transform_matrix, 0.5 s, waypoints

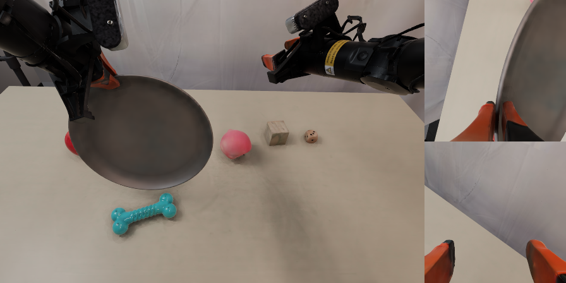R 466 -150 273, 83 46 -32, 54 -80 25, 62. L 317 147 296, 61 -22 -76, -79 -24 -56, 3. Camera -16 -11 499, 70 -1 -71, 1 -100 2
right matrix: 0.142 0.538 0.831 0.466 0.383 -0.804 0.455 -0.150 0.913 0.254 -0.320 0.273; gripper: 0.062
left matrix: 0.063 -0.793 0.606 0.317 -0.945 -0.243 -0.220 0.147 0.322 -0.559 -0.764 0.296; gripper: 0.003

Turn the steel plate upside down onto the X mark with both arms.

right matrix: 0.010 0.874 0.485 0.343 0.350 -0.457 0.817 -0.063 0.937 0.162 -0.311 0.273
left matrix: -0.044 -0.697 0.716 0.325 -0.951 -0.190 -0.243 0.158 0.305 -0.691 -0.655 0.330; gripper: 0.000
